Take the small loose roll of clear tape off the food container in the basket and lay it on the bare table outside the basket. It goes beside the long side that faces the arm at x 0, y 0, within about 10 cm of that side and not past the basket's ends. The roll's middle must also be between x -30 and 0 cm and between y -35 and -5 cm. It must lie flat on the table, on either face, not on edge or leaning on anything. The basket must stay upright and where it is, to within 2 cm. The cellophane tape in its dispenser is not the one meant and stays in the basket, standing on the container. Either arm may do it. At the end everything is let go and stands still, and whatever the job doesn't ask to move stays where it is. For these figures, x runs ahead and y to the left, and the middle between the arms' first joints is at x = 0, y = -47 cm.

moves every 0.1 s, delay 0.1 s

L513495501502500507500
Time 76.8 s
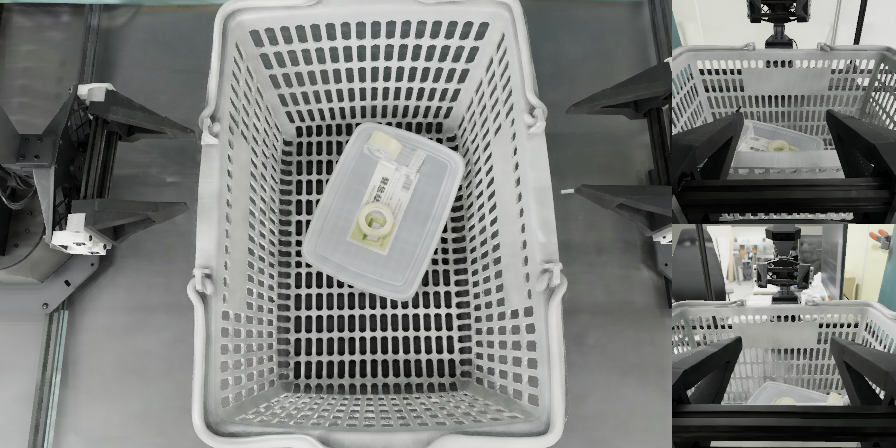C575 R542614296401488501501502600063 L457622295600501498498497400064

L526489503503499515500
L536486504503499519500
L540487504502499520500
L541495503501499520500
L541500503500499520500
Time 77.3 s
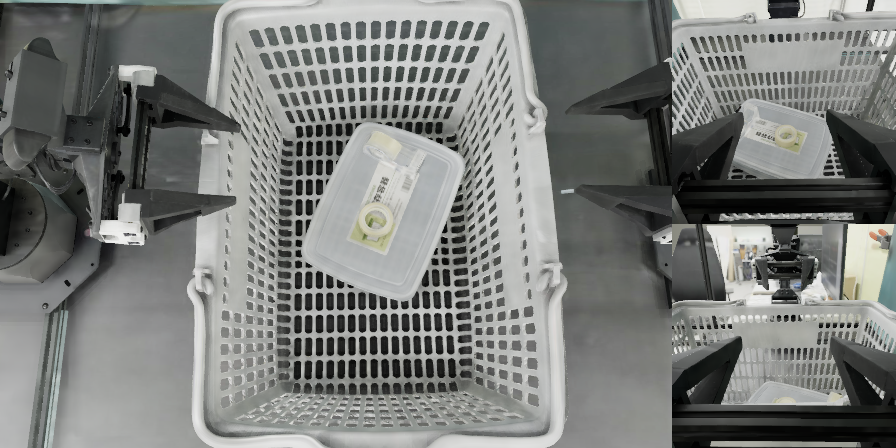C575 R542615296401488501501502600063 L469622296596528499499501400064

L539505502500499520500
L538507501500500519500
L535512501500500519500
L533515500500499519500
L531517500500499519500
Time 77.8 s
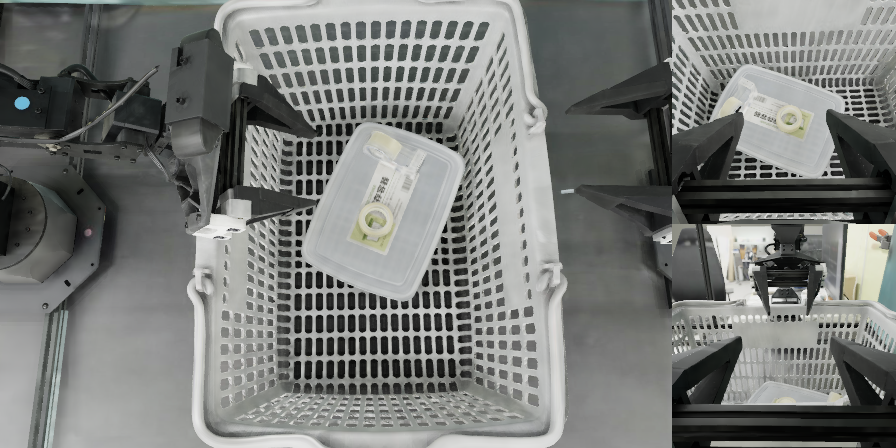C575 R542615296401488501501502600063 L487632298578562501500501400064

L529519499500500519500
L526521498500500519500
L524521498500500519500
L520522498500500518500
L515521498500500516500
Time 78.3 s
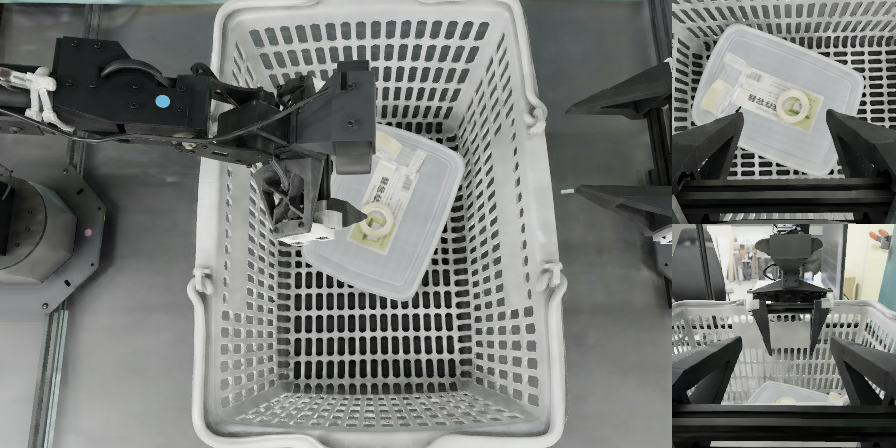C575 R542615296401488501501502600063 L497646298555583501500501400064

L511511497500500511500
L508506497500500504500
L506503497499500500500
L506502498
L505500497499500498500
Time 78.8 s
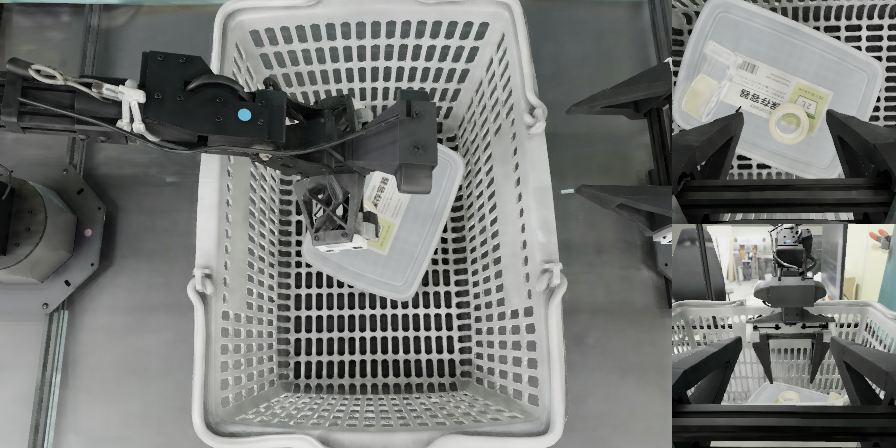C575 R542614296401488501501502600063 L500658298540591502500502400064

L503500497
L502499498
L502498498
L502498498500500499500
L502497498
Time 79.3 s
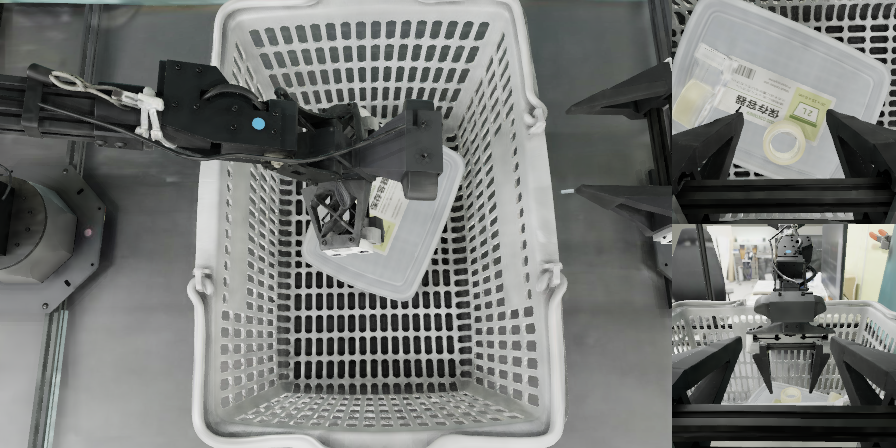C575 R542615296401488501501502600063 L501662298540592501500501400064

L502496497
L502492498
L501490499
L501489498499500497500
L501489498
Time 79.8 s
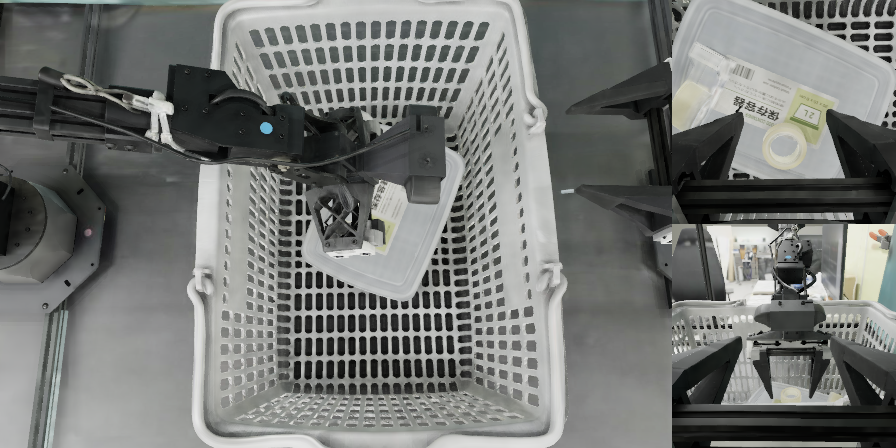C575 R542615296401488501501502600063 L501664298538592501500502400064

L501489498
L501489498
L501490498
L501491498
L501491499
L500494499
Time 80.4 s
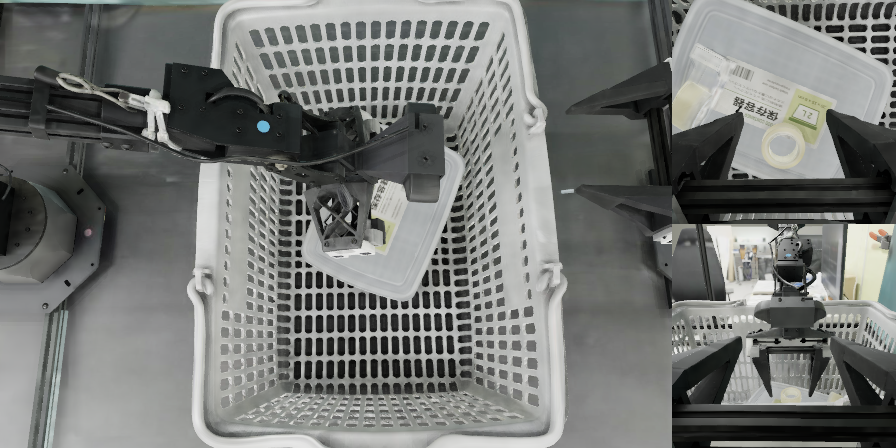C575 R542615296401488501501502600063 L501662298540592501500501400064

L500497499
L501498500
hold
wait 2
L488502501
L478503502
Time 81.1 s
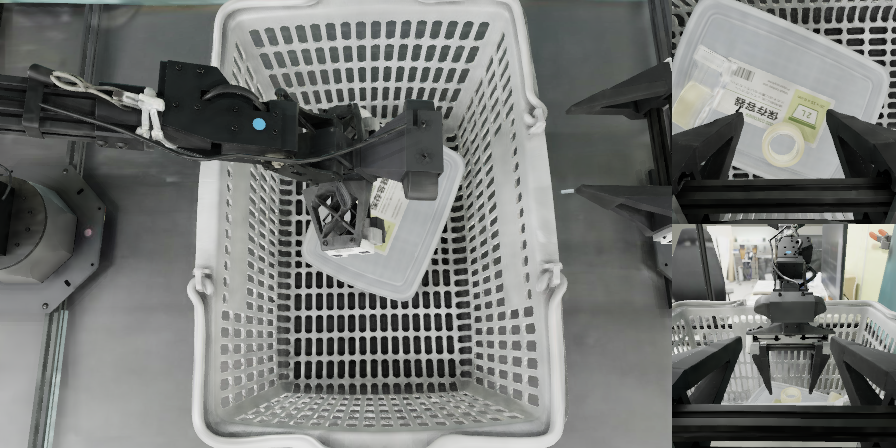C575 R542615296401488501501502600063 L501661298541591501500501400064

L481503501
L486510502
L489516502
L490518502
L494517502
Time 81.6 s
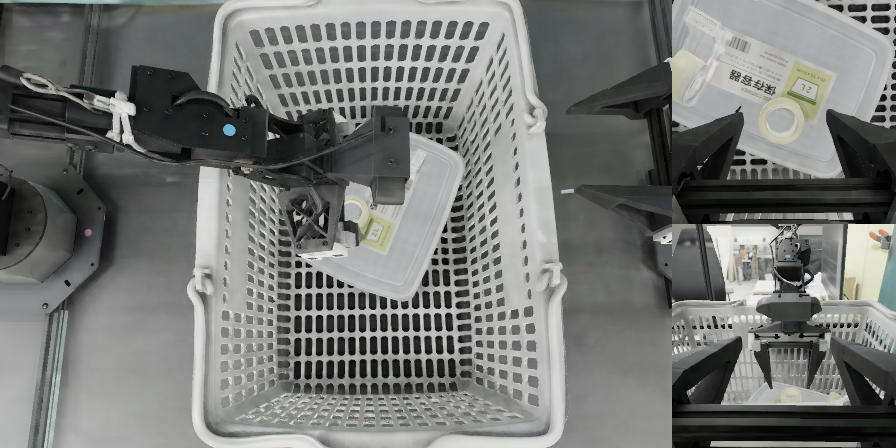C575 R542615296401488501501502600063 L494664298541591501500501400064

L496515502
L498514502
L498514502
L498515502
L498517501
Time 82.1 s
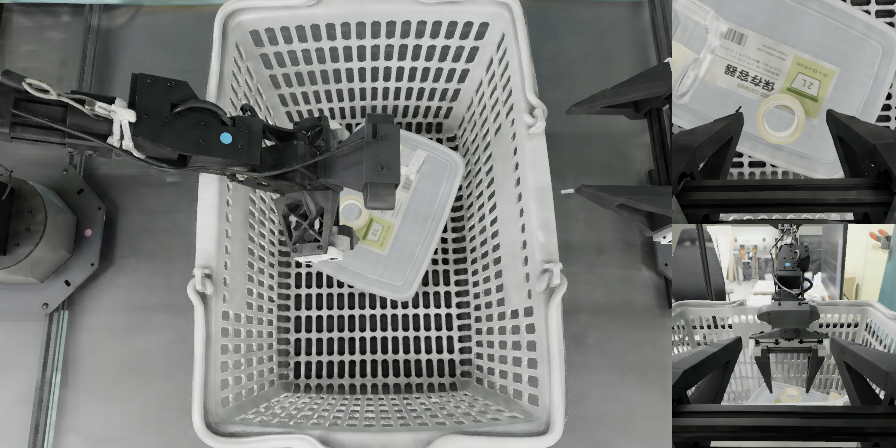C575 R542615296401488501501502600063 L494667298543590501500501400064

L498518502
L498516502
L497513502
L498510502
L498510502
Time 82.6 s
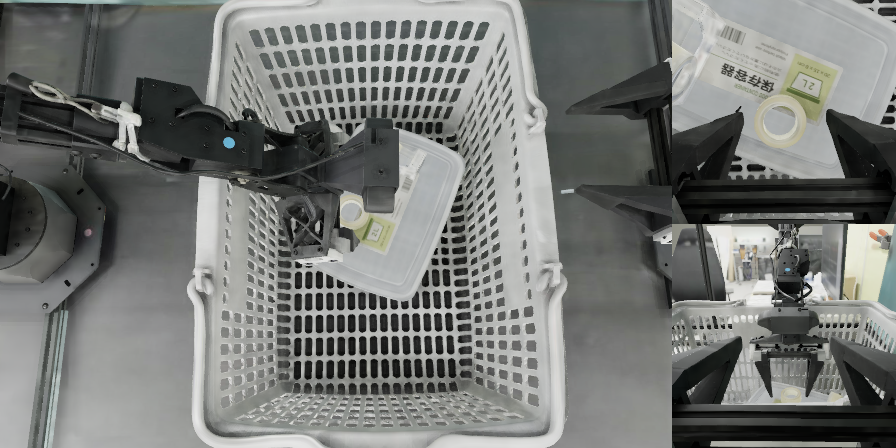C575 R542615296401488501501502600063 L494670298543590501500501400064

L498510502
L498510502
L498508502
L499504502
L499502501
hold
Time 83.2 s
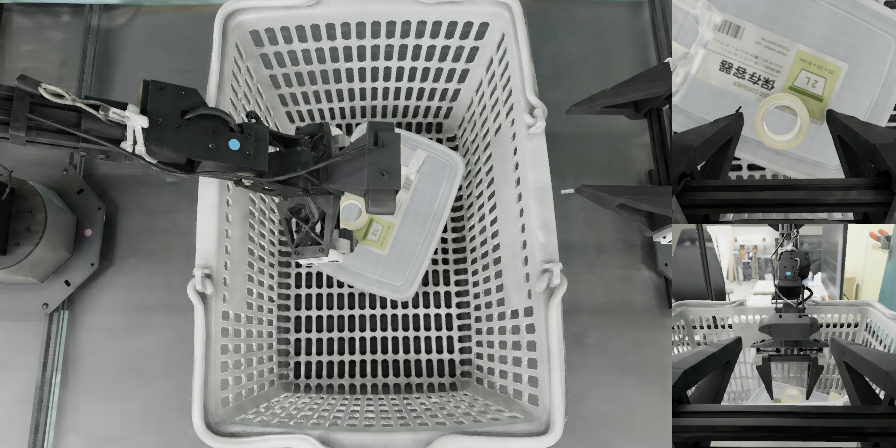C575 R542615296401488501501502600063 L493672298541591501500501400064

hold
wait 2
L501499500501499500460
L500500500501500500460
L500500499500500500460
L501499499500500500460
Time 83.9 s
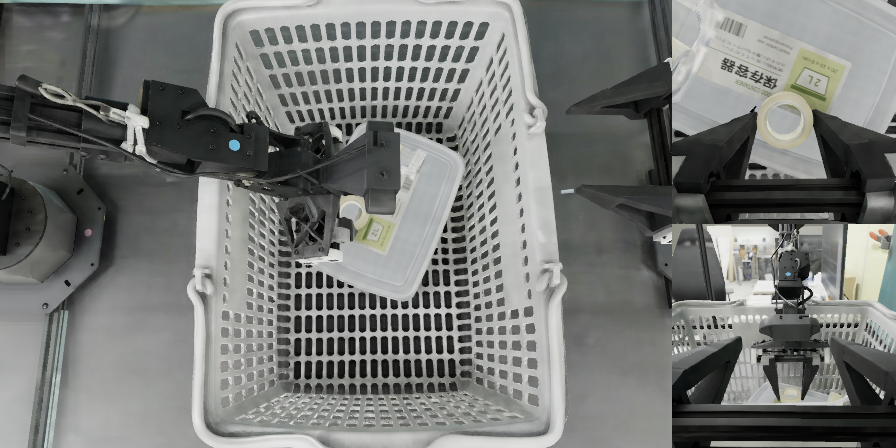C575 R542615296401488501501502600063 L493672299541591501500501400041

L500500499500500500460
L501499500500500500460
L498483499
L497466499
L493446497
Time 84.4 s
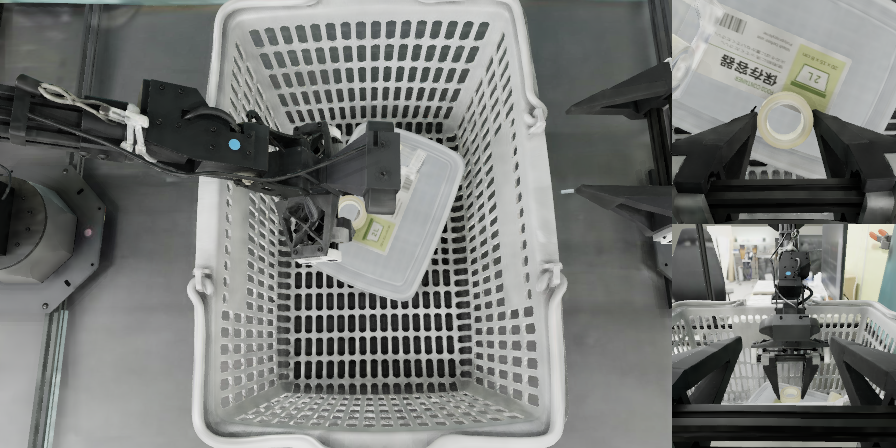C575 R542615296401488501501502600063 L492671299539592501500501400041

L489432495500501497490
L482428492500502496490
L477430490500503497490
L472433488500503497490
L469436488500504497490
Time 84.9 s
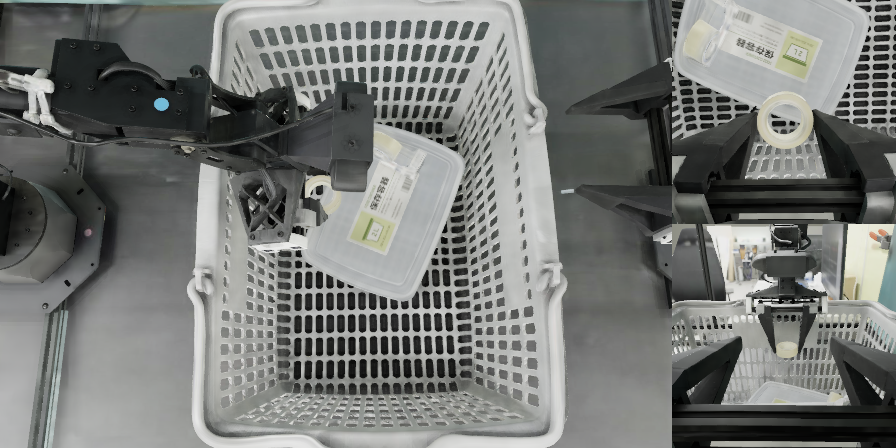C575 R542615296401488501501502600063 L483644296539592501498502400041

L466445489500504498490
L464453490500503498490
L476470494
L490485497
L499493498
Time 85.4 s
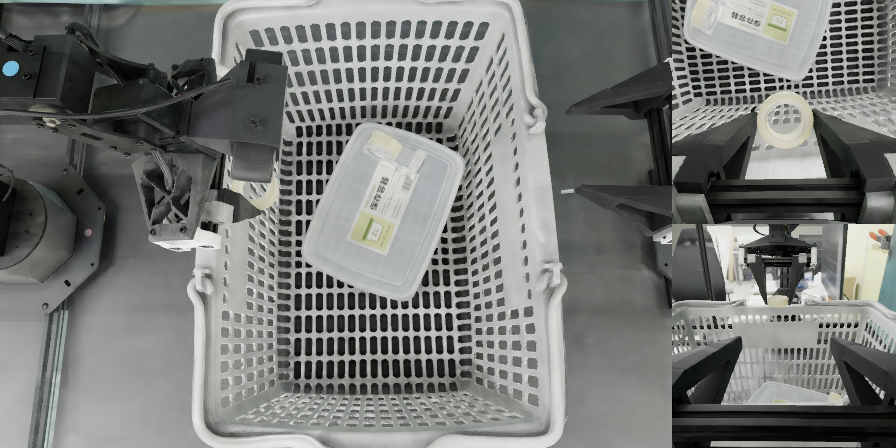C575 R542615296401488501501502600063 L471629292540592499494502400041

L501495499
L501495499
L501495499
L501495499
L501496499
L500498499
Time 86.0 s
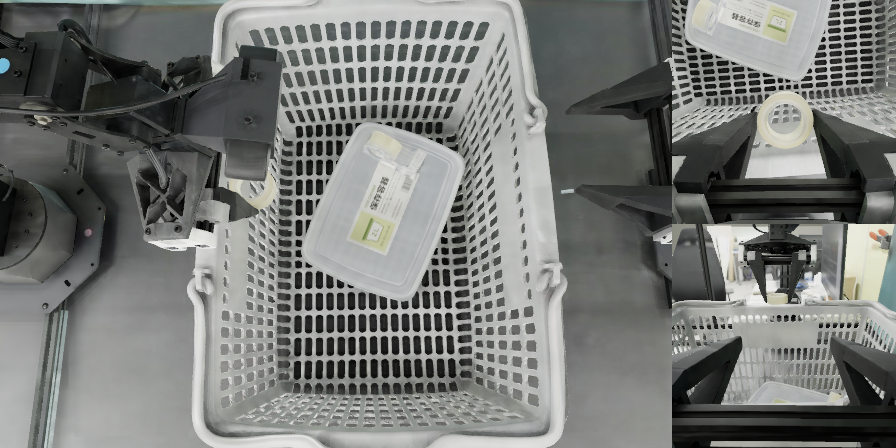C575 R542615296401488501501502600063 L471628292541591499495502400041

L500499500
hold
hold
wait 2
L486495499500501500490
L472489496500502500490
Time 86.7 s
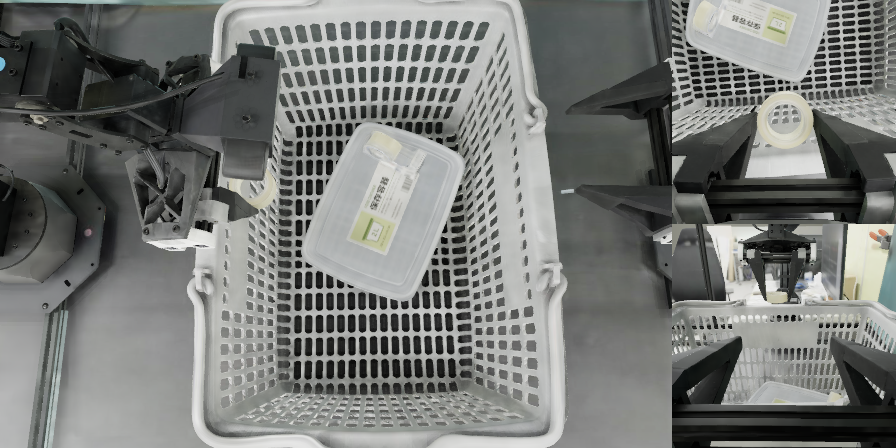C575 R542615296401488501501502600063 L471627292541591499494502400041

L475492496
L471499496500503502490
L465505497500503502490
L460505496500503502490
L461513496500504502490
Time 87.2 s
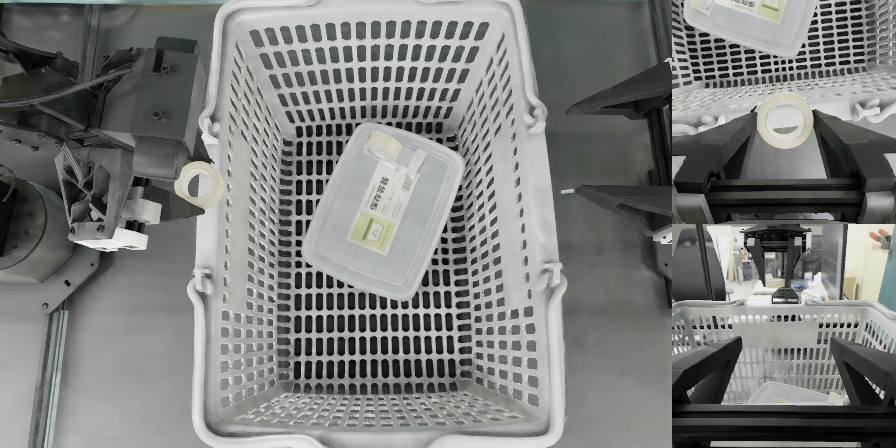C575 R542615296401488501501502600063 L458622291543590498492502400041

L461521496500504502490
L463526498500503503490
L469533498500503503490
L474539498501503503490
L477542499501503503490
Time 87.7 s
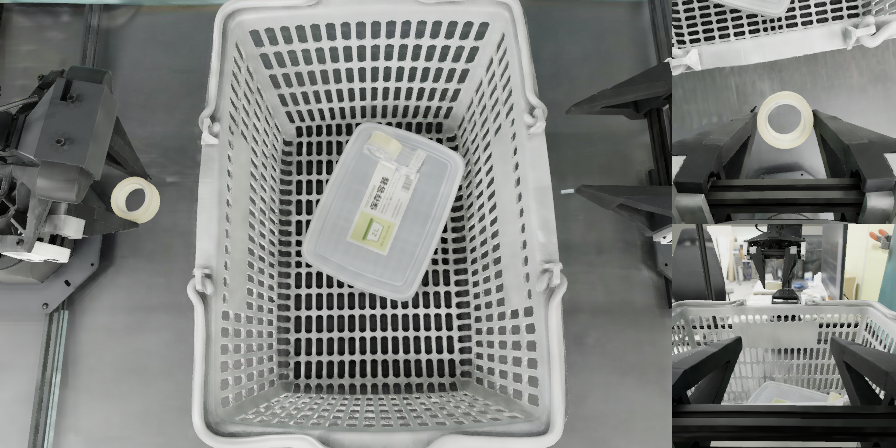C575 R542615296401488501501502600063 L442630289543590496487501401041

L481544499500503502490
L484546499500502502490
L486547499501502503490
L487547499501502503490
L489549499500501503490
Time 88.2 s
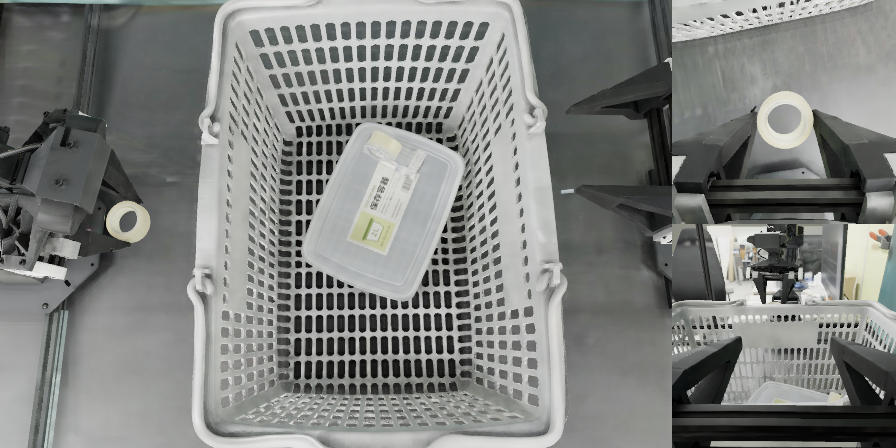C575 R542615296401488501501502600063 L435645289543590495484502401041

L491549500500501503490
L492549500500501503490
L493550500501501503490
L493550500501501503490
L498550499501501504490
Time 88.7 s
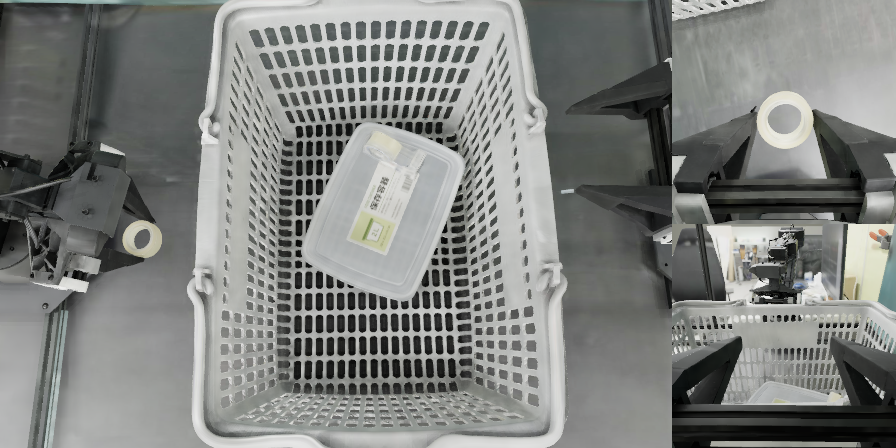C575 R542615296401488501501502600063 L433664289544590494482502402041

L503550499500500504490
L505548498500500504490
L509545498501500503490
L512539498
L511535498
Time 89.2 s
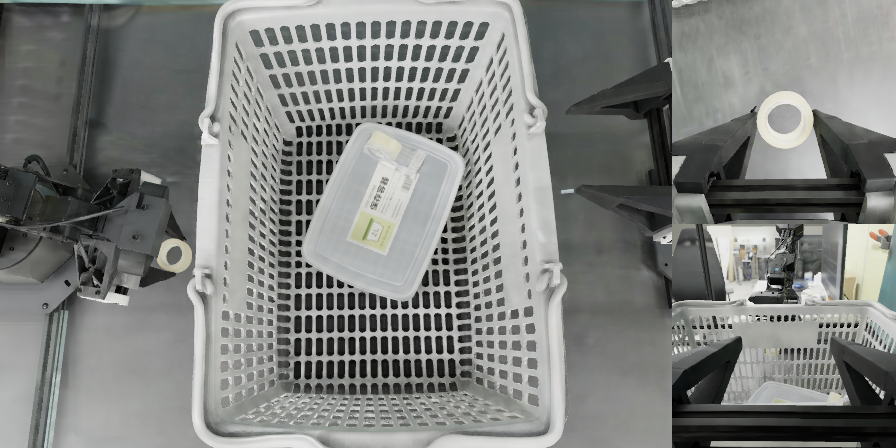C575 R542615296401488501501502600063 L438681287543590494482502402041

L507529498500500503490
L504525499
L501522500500500503490
L499520501501500503490
L498517501501500503490
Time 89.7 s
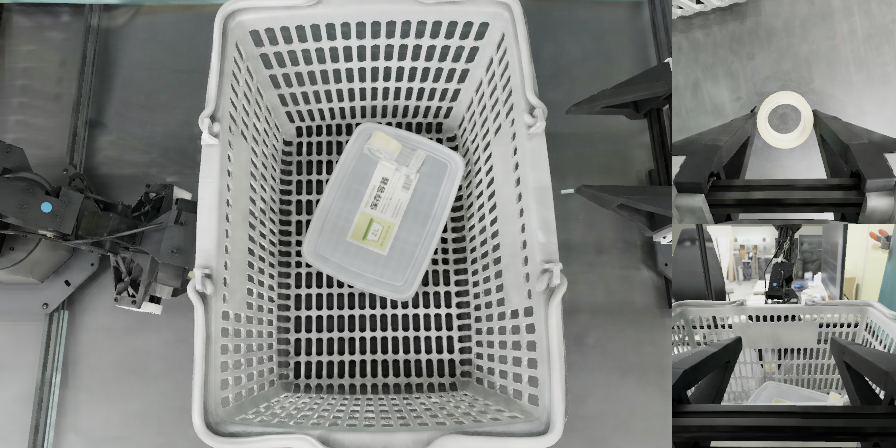C575 R542615296401488501501502600063 L443689286543590493481501402041

L498516501500500503490
L498514501
L499514500
L499513501
L499510502
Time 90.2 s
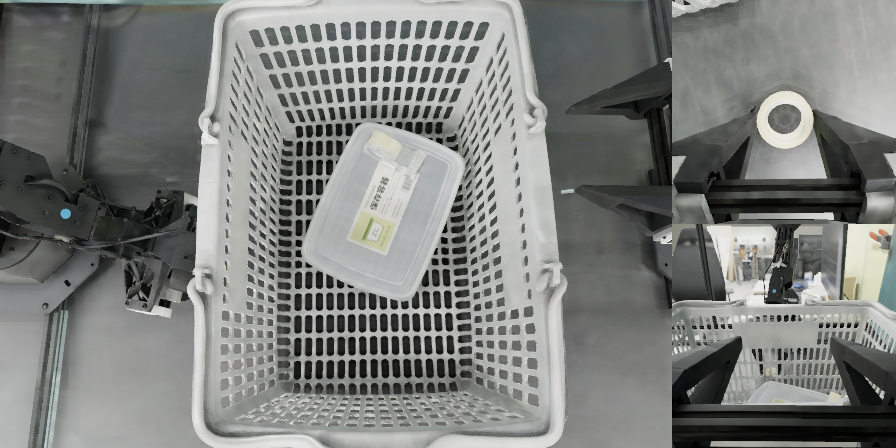C575 R542615296401488501501502600063 L444692285542591493480501402041

L497507502
L496506503
L496505503
L496505502
L496505502
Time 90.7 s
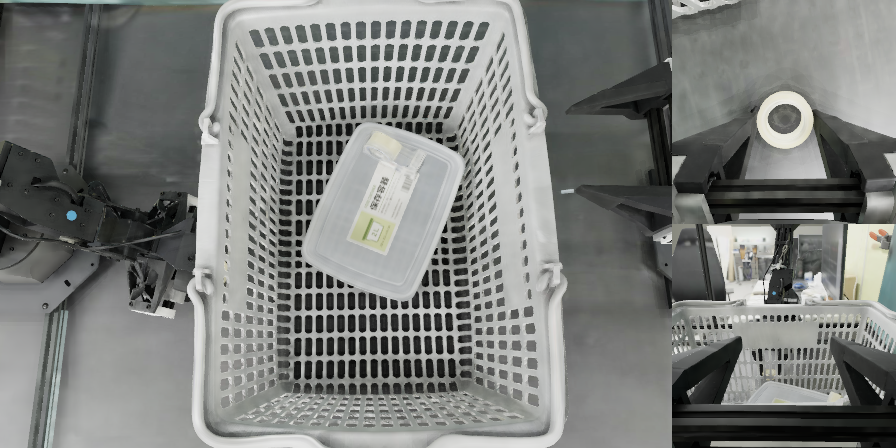C575 R542615296401488501501502600063 L445693285542591493480501402041

L496504503
L497503502
L496503501
L496502501
L497502500
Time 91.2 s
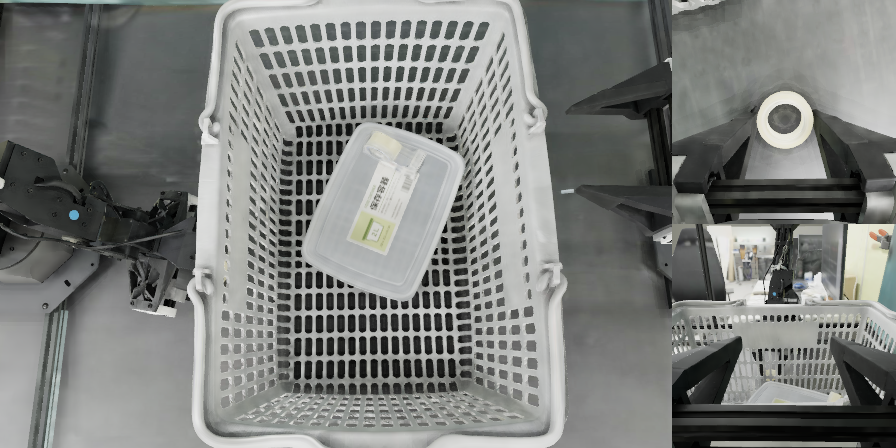C575 R542615296401488501501502600063 L444694286541591493481501402041

L498501500
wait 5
L500500500501500500516
L500500500501500500516
L500500499500500500514
hold
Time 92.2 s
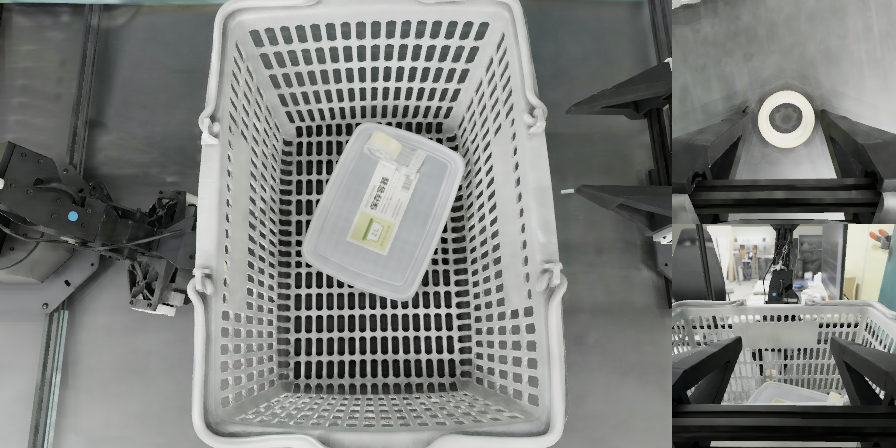C575 R542615296401488501501502600063 L444694286540591494482502402054

hold
hold
hold
L494491501500500500509
L490481502500500500509
L482469504500500500505
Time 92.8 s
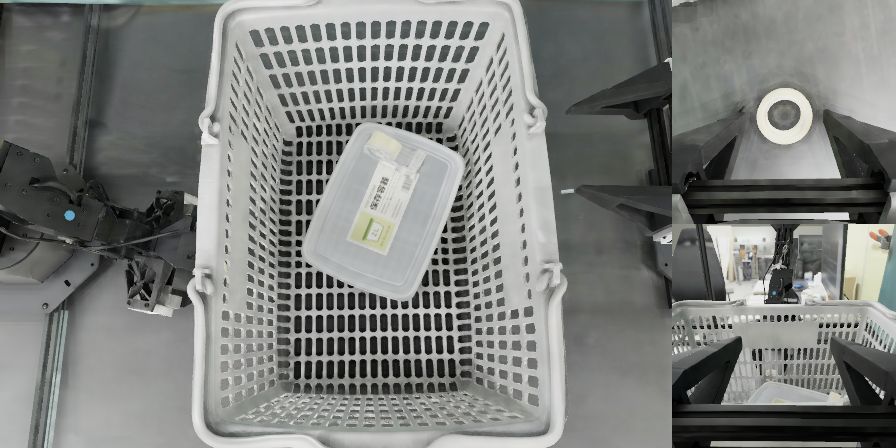C575 R542615296401488501501502600063 L443693286540591494482501402061

L477461505
L478463504
L481469504
L490481502
L499489501
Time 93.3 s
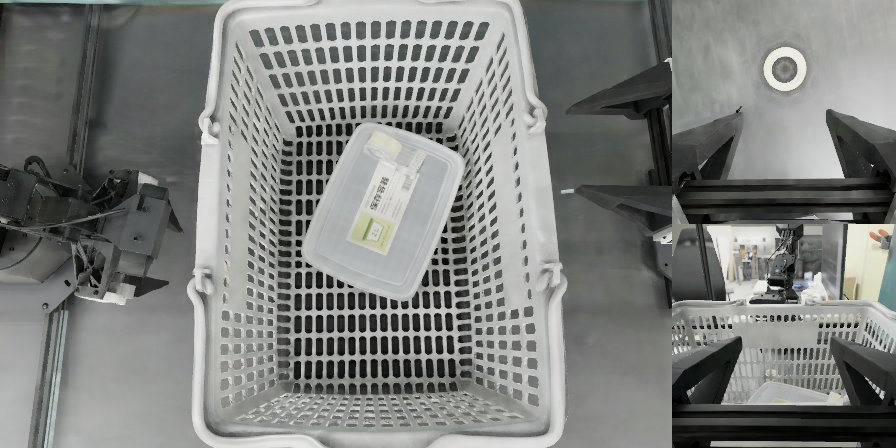C575 R542615296401488501501502600063 L433679288540592494482502402063

L504493499
L505494499
L505495499
L505495499
L503497499
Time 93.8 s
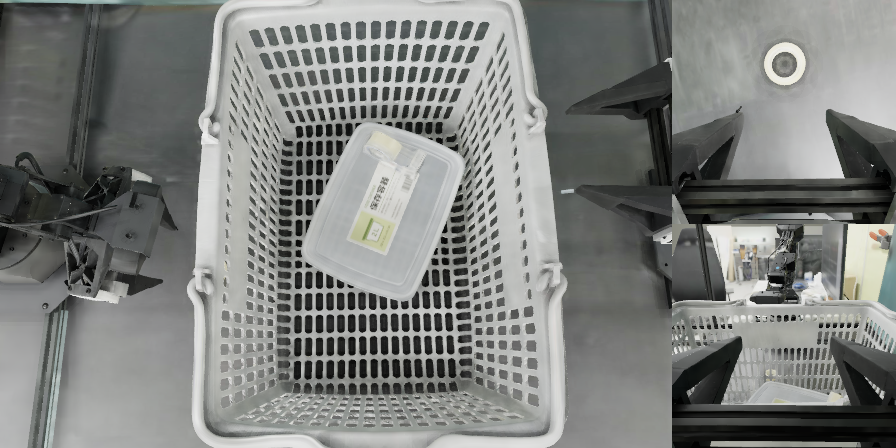C575 R542615296401488501501502600063 L433678288540592494482502402063

L502498500
L501499500
hold
hold
hold
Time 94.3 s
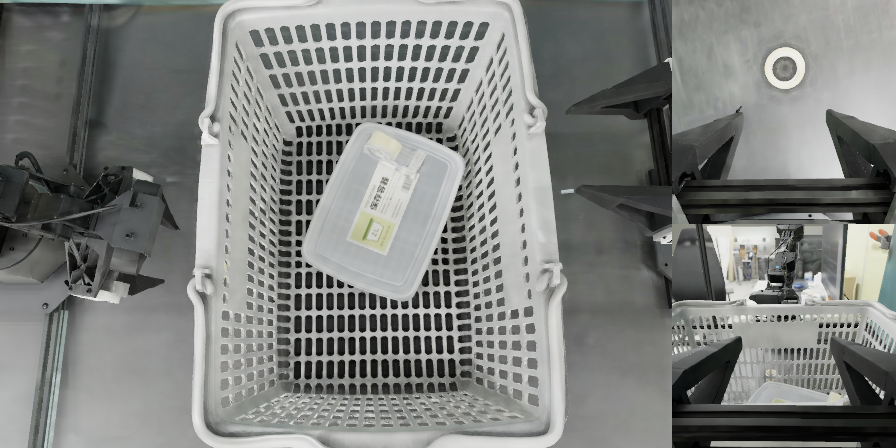C575 R542615296401488501501502600063 L434677288541591494482502402063

hold
hold
hold
hold
hold
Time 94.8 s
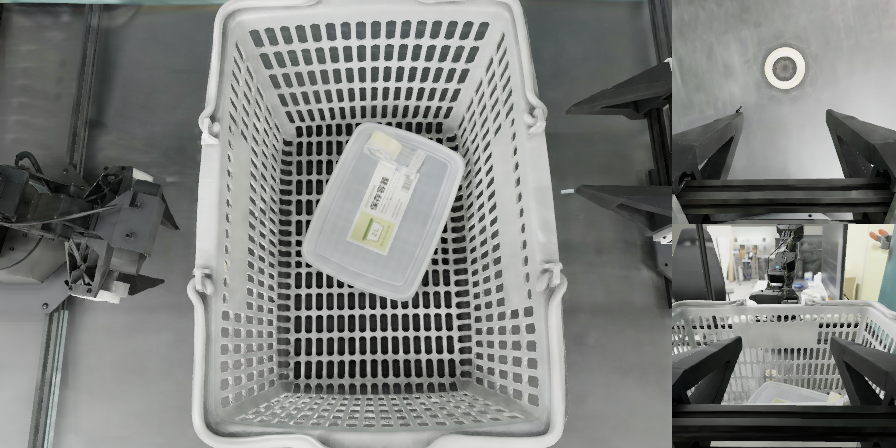C575 R542615296401488501501502600063 L434677288541591494482502402063

hold
hold
hold
hold
hold
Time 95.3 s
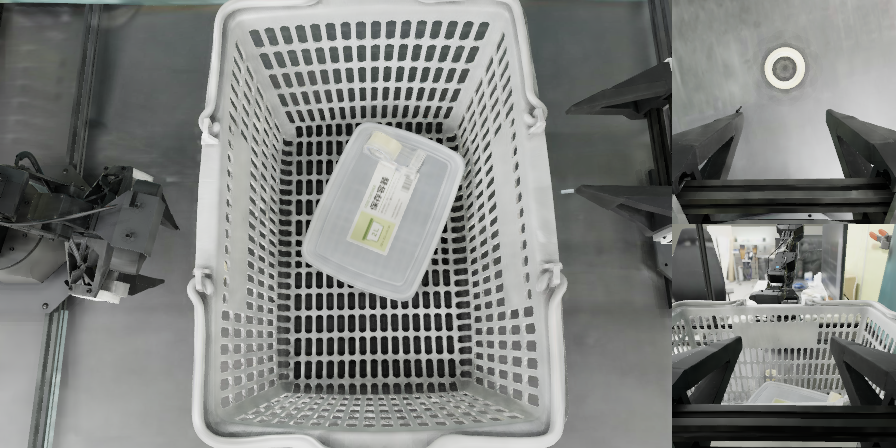C575 R542615296401488501501502600063 L434677288541591494482502402063

done
